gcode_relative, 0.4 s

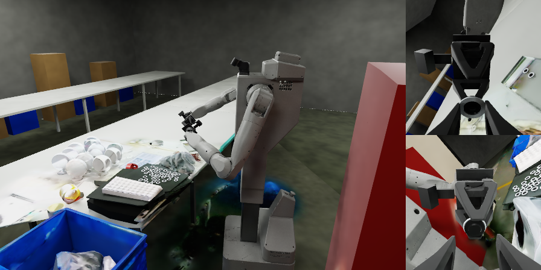R 488 -214 281, -21 98 -2, 75 15 -65, 41. L 481 -175 280, 20 -98 0, -63 -13 -76, 24. Base. Head -8 60. Camera 146 1705 911, 11 -93 -34, -99 -12 0

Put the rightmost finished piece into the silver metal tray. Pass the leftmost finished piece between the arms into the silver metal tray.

T1 G91 G1 X-3.7 Y18.1 Z1.4 A0.1 B-0.2 C0.0 S42.8
T2 G91 G1 X0.0 Y0.0 Z0.0 A0.0 B0.0 C0.0 S18.7
